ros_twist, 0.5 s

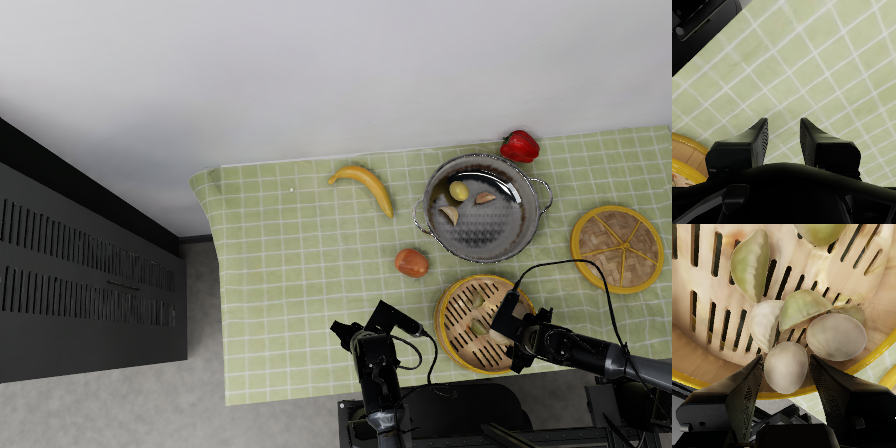R 149 -60 50, 2 -17 -99, 81 -58 11, 53. L 175 299 131, 9 1 -100, 59 80 6, 29. Camera 179 356 1058, 26 -3 -97, -9 -100 0

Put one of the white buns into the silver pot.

right_twist: {linear: {x: 0.000, y: -0.003, z: -0.002}, angular: {x: -0.01, y: 0.00, z: 0.01}}
right_gripper: {position: 0.042}
left_twist: {linear: {x: 0.000, y: 0.000, z: 0.000}, angular: {x: 0.00, y: 0.00, z: 0.00}}
left_gripper: {position: 0.030}
